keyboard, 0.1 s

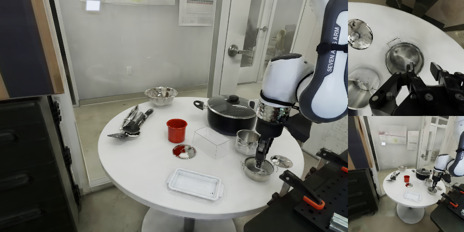R 294 438 541, 1 100 -1, -55 0 -83, 40. Camera 519, 1 45 89, 100 -2 0

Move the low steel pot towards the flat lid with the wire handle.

> a1 f1 s1
